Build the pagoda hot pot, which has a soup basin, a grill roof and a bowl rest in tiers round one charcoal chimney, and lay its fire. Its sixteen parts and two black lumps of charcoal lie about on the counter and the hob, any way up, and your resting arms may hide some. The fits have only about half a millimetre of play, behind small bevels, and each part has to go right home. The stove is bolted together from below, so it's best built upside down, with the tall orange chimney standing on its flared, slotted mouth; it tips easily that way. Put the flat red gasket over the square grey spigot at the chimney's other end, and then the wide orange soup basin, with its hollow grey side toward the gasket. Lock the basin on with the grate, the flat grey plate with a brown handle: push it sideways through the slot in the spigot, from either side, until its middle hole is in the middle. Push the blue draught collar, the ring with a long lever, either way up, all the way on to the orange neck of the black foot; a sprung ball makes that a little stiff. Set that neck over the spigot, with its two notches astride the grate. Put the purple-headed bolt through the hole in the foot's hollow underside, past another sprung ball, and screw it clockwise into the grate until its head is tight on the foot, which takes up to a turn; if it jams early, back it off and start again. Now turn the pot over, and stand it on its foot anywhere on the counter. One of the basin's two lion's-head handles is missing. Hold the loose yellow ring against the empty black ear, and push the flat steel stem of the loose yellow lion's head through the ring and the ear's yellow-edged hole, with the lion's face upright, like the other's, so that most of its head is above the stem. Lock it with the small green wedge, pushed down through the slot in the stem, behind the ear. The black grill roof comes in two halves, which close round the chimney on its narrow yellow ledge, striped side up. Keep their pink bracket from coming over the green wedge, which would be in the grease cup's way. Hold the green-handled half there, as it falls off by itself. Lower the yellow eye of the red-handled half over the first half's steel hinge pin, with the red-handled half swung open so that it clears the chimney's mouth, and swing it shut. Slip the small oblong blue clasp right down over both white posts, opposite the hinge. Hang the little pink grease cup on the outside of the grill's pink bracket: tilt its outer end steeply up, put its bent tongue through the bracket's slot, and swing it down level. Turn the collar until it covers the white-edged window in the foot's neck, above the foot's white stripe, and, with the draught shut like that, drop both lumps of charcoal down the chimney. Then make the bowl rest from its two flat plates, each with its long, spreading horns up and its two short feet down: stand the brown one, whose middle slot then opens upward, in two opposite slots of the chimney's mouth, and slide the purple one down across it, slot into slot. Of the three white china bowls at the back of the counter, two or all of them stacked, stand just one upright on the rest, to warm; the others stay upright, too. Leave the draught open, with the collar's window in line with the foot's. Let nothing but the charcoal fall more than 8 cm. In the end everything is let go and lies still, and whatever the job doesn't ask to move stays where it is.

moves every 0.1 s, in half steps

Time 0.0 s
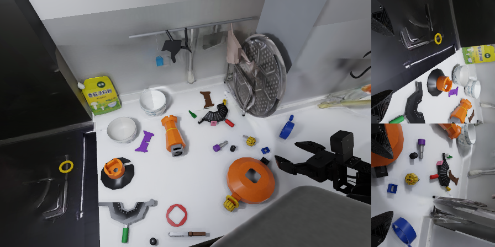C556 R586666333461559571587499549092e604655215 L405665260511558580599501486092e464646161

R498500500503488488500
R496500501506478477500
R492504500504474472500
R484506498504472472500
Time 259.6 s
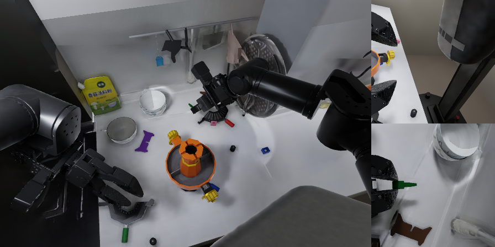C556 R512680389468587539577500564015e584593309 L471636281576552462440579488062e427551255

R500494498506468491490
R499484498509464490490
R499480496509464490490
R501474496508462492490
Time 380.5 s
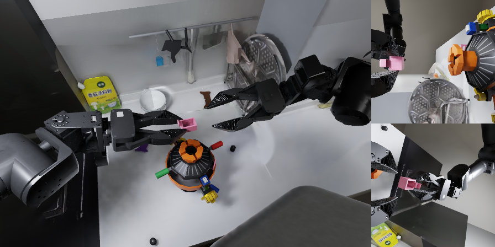C556 R516606325405526482475473593044e642579281 L501610320594525523476501597025e404566232

R495500497463500491500
R495498497465500492500
R494500499465502490500
R496498499481500493500
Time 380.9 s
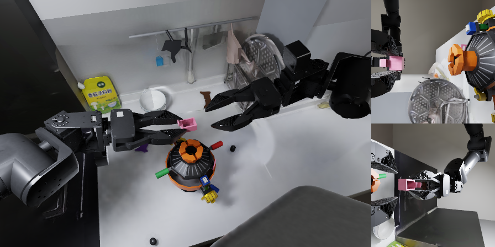C556 R515607324406526477476499597044e640577283 L501610320594525523476501597025e404566232

R498496500
hold
hold
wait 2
R481500493
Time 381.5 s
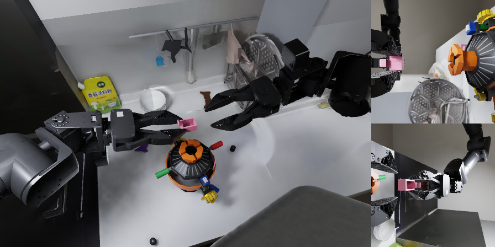C556 R514607324407527476475500597044e639577284 L501610321594525523476501597025e404566232

R467502490500500498500
R474504488
R481506492
R481506495
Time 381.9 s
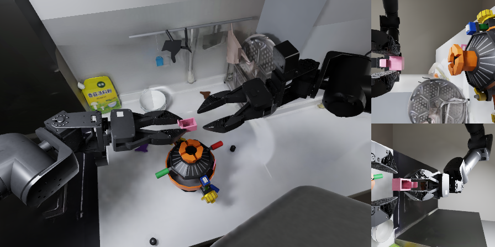C556 R509607323407528476475499597044e637576286 L501610321594525523476501597025e404566232

R479506493
R483506494
R487504495
R489504495
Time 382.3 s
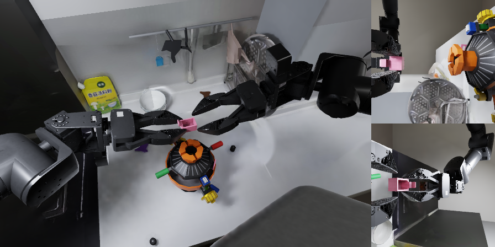C556 R506608322407528476475500597044e636575287 L501610321594525523476501597025e404566232

R489504495
R489504495
R489504495
R493504496500500498460
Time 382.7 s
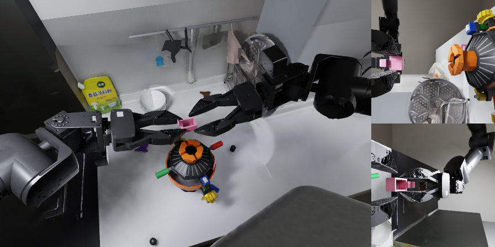C556 R504609322407528476475500597039e635575288 L501610321594525523476501597025e404566232

R497502497500500498460
R498500500500502500466
R498500500500500500476
R499500498500500500476
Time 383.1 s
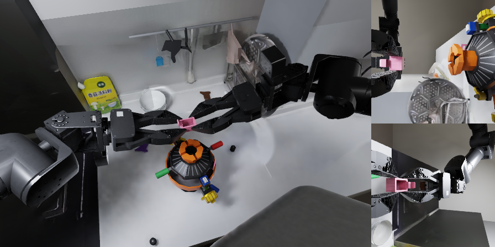C556 R504609322407528477476500597025e635575288 L501610321594525523476501597025e404566232

R499500498500500500476
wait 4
L500500500500500500516
L500500500500500500516
L500500500500500500514
R501500504 L500500500500500500506
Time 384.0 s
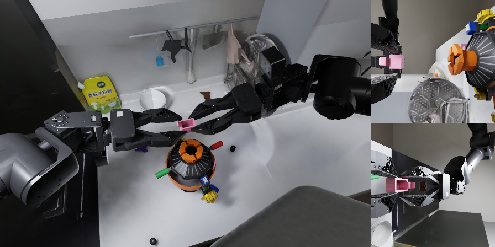C556 R504609321407528476475500597025e635575288 L501610321594525523476501597039e404566232

R501500504
hold
hold
hold
L490498498
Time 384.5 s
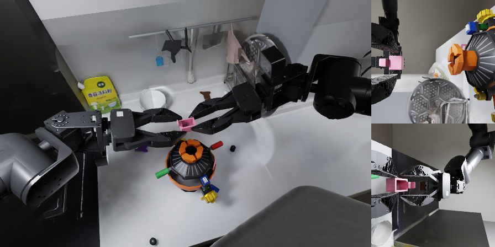C556 R504609321407528477476500597026e635575288 L500610321594525523476501597040e404566232

L481496495
L475494494
L474494496
L478494497
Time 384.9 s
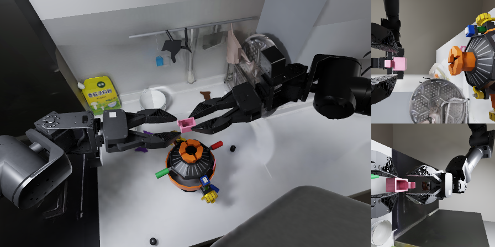C556 R504609321407528477476500597026e635575288 L497608319594525523476501597040e403566229

L480496497
L484498498
L484498500
L484498498
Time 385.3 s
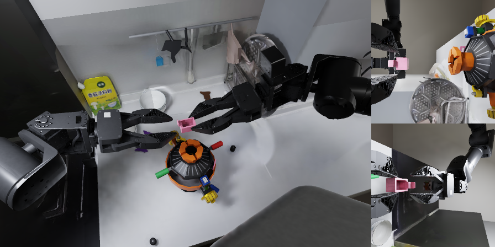C556 R504609321407528477476500597026e635575288 L494608319594525523476501597040e403567227

L484498498
L486498499
L486498499
L486498499
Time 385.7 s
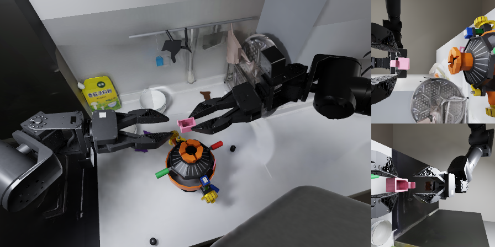C556 R504609321407528477476500597026e635575288 L492607318594525523476501597040e402567226

L488498499
L488498499
L488500499
L488500499
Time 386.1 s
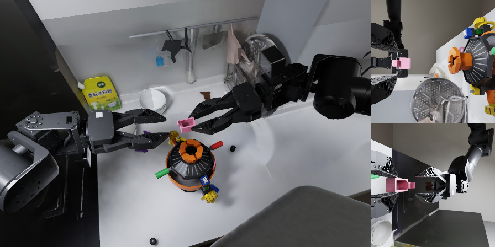C556 R504609321407528477476500597026e635575288 L491607318594525523476501597040e402567225

L488498499
L488498499
L488498499
L488500499
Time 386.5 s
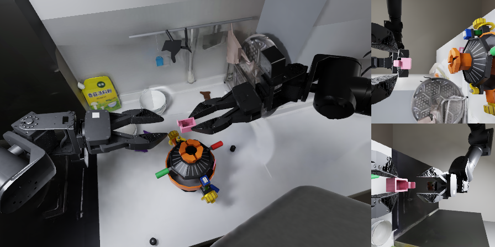C556 R504609321407528477476500597026e635575288 L489606318594525523476501597040e401568224

L488500499
L492500498
L494500499
hold
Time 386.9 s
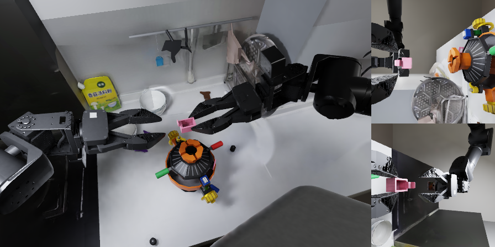C556 R504609321407528477476500597026e635575288 L488606317594525523476501597040e401568223

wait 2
R507500497497502485490
R514502495494506472490
R519494490497506469490
R525500489500506467490
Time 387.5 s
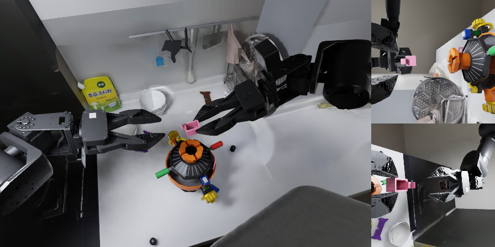C556 R508611320414546479481509598025e635569287 L488606317594525523476501597040e401568223

R536508488500508467490
R541514485500508467490
R547524482501508467490
R552532481502508466490
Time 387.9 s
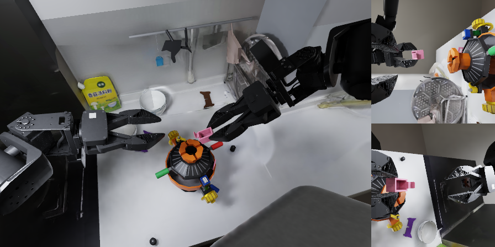C556 R517616317427566483490514598025e635563285 L488606317594525523476501597040e401568223

R552540479501510467490
R549542483501510469490
R534530487501506480490
R531532489503506480490
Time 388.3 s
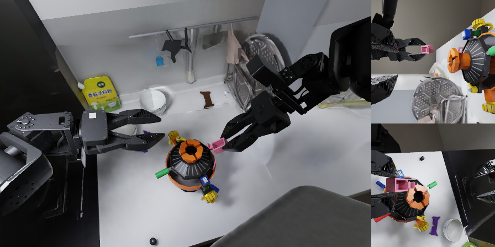C556 R526624314440579488499515599025e634559283 L488606317594525523476501597040e401568223

R542546485502508474490
R532538485501506480490
R529540488501506480490
R540552487503510472490
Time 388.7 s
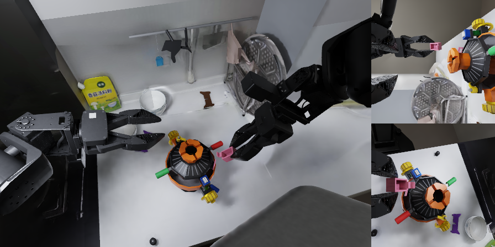C556 R533633311453588491507513599025e632556284 L488606317594525523476501597040e401568223

R529540488501506478490
R523540491503506480490
R526546494504510476490
R523540489501508478490
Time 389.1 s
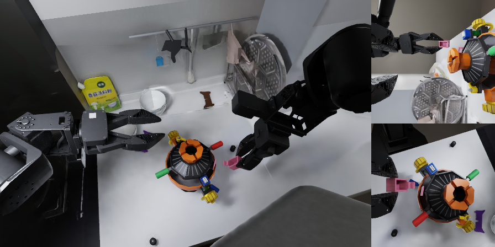C556 R538641309468594495515510598025e626553287 L488606317594525523476501597040e401568223

R513534497503508480490
R508532502503510480490
R506530499503508480490
R506520499503506486490
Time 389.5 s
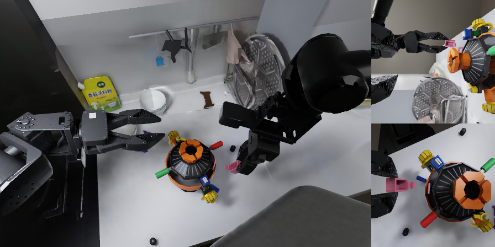C556 R540647308480598498522506597025e617548290 L488606317594525523476501597040e401568223

R498512501502504490490
R492508506502506490490
R488506507502506490490
R492506506502504490490
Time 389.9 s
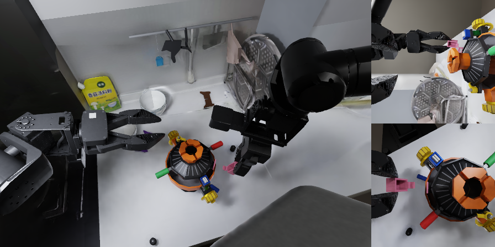C556 R538649309487599500526504597025e610545292 L488606317594525523476501597040e401568223

R492504508502504490490
R492504506502506490490
R492504506504504493490
R497502505
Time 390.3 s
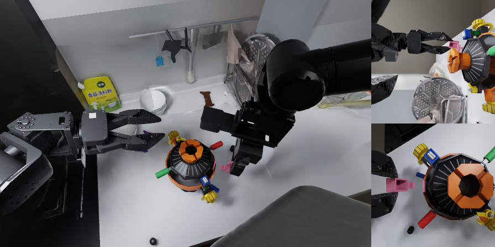C556 R536650309492600501529501596026e603542293 L488606317594525523476501597040e401568223

hold
hold
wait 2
R495500503
R491498504
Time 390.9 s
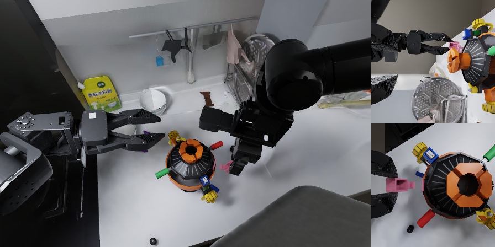C556 R536650310493600502529500596026e602542293 L488606317594525523476501597040e401568223

R489498504
R489498504
R487498503
R487498501
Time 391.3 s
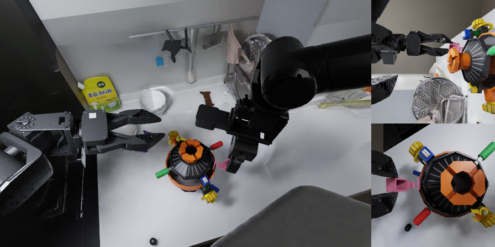C556 R534649311493600503529500596026e600541294 L488606317594525523476501597040e401568223

R492498500
R494500499
hold
hold
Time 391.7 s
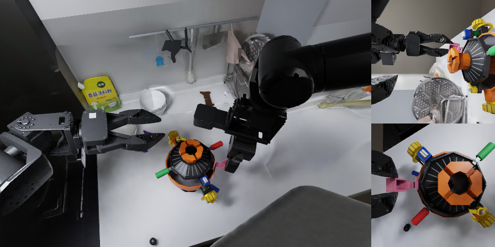C556 R533649311493600502529500596026e599541294 L488606317594525523476501597040e401568223

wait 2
R497500497498500500490
R494498499
R496498501
R496498501
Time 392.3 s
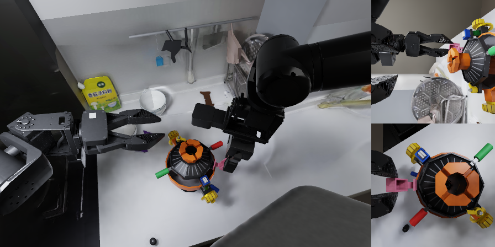C556 R532649311493600502529500596026e597541294 L488606317594525523476501597040e401568223

R494498501
R493498503
R493498503
R494498501
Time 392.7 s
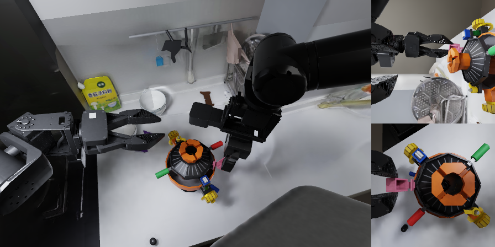C556 R530648312493600502529501596026e596541294 L488606317594525523476501597040e401568223

hold
hold
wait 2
R502504500504500511490
R504506499509500525490
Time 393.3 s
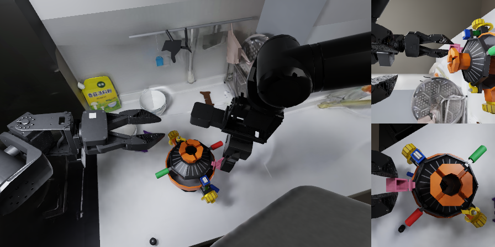C556 R530649312487599504529500596026e601542293 L488606317594525523476501597040e401568223

R507508497509500531490
R507508496509500533490
R507508496509502533490
R505510495509502531490
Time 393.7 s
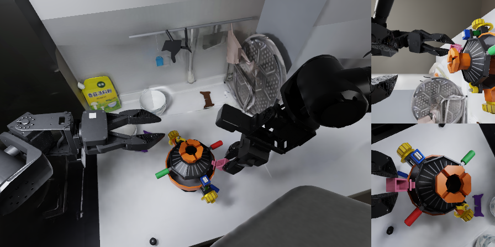C556 R531650312464593511529500596026e623553289 L488606317594525523476501597040e401568223

R503510497509500531490
R503512497509500533490
R501512494509502533490
R499512494509502533490
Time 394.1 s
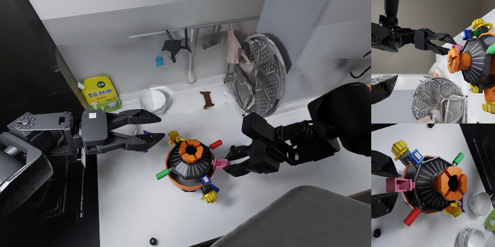C556 R531652312444581518529499596026e641568279 L488606317594525523476501597040e401568223

R499512494507500532490
R499512494507500532490
R499512494507502532490
R499512494507502532490
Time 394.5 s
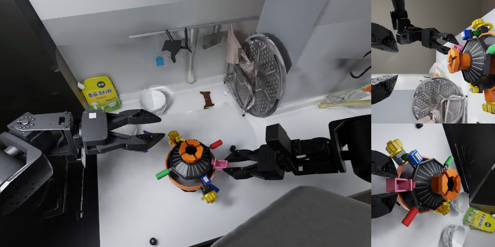C556 R531654312427564523529499596026e652584266 L488606317594525523476501597040e401568223

R499514494507502532490
R499514496507502532490
R501516496507502532490
R503518497507500530490
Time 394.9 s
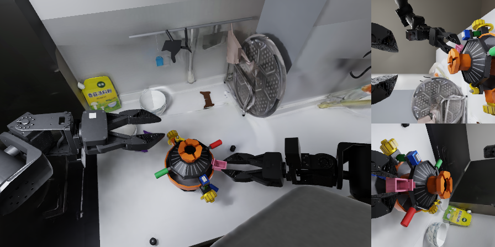C556 R530655312413542527529499596025e655591257 L488606317594525523476501597040e401568223

R505518495502500517490
R503520495503500515490
R499510498506500526490
R505522495503500515490
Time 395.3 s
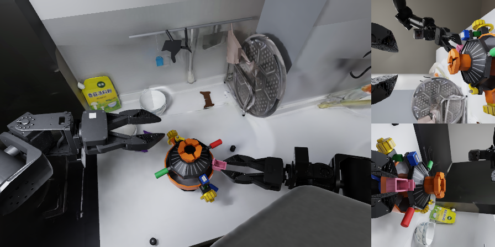C556 R530656312408527528529500596025e653590263 L488606317594525523476501597040e401568223

R505520495
R501506496
R500504498
R500504498
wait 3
R500502498498500500528
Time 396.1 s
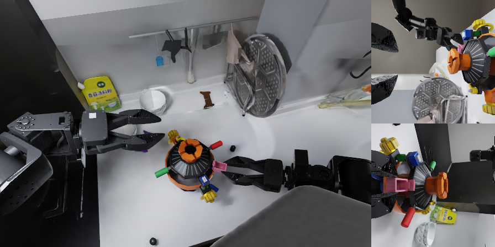C556 R530657312408527528529500596026e652590265 L488606317594525523476501597040e401568223

R500502498498500500528
R500500500500500500524
R500494502501502502510
R500496502
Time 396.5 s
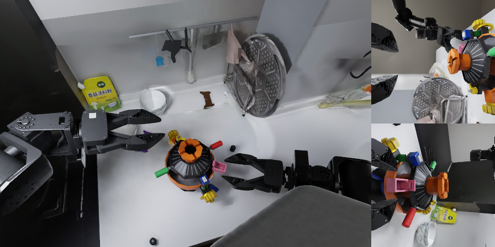C556 R530658312408527528529500596051e652590264 L488606317594525523476501597040e401568223

hold
hold
hold
R517494496
R535490490
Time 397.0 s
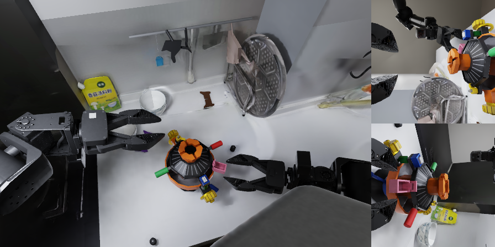C556 R532658310408527528529500596052e654591260 L488606317594525523476501597040e401568223

R526490496
R518486500
R522486495
R525488498
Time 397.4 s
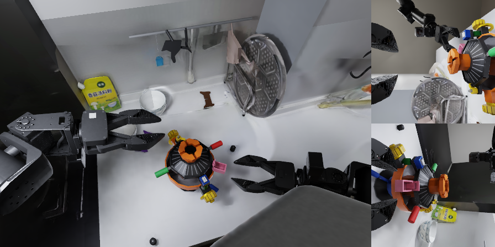C556 R537656309408527528529500596052e657595248 L488606317594525523476501597040e401568223

R519490496
R515494495
R513494497
R511496496
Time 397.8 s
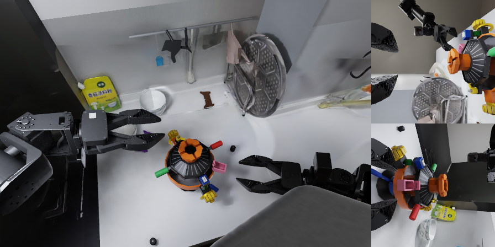C556 R541655309408526528530500596052e658596241 L488606317594525523476501597040e401568223

R511496496
R511496496
R511496496
R507498497
